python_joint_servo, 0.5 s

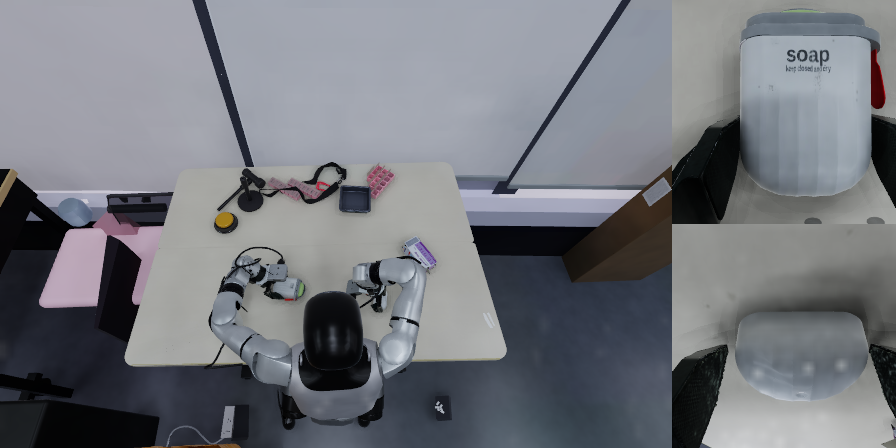R joints -101 -39 112 -6 76 70 15, 234 -157 15, -7 -29 -96, 98 -18 -2, 80. L joints -57 56 -58 36 -24 -14 -77, 286 153 23, -12 -59 -80, -99 17 3, 67. Camera -159 8 1133, 52 -3 -85, -6 -100 0
right.servo_j([-1.764, -0.679, 1.954, -0.102, 1.335, 1.230, 0.265])
right.gripper.move(0.080)
left.servo_j([-0.988, 0.986, -1.005, 0.625, -0.411, -0.240, -1.350])
left.gripper.move(0.067)

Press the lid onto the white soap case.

right.servo_j([-1.767, -0.677, 1.959, -0.096, 1.337, 1.228, 0.264])
right.gripper.move(0.082)
left.gripper.move(0.026)
